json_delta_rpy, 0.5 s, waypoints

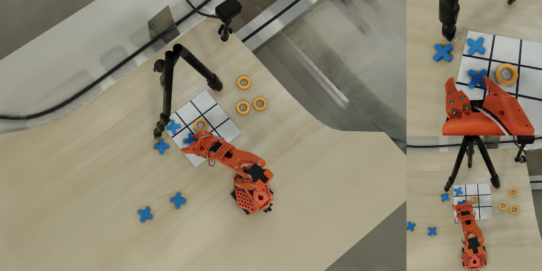R 215 48 38, 59 11 -80, 18 -98 -1, 45. Camera -36 199 1166, 21 -16 -96, -62 -78 0

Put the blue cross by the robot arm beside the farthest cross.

{"arm": {"position": {"x": -4.1, "y": -14.7, "z": -6.0}, "rotation": {"roll": 0.5, "pitch": -1.8, "yaw": -2.8}, "grip": 0.41}}
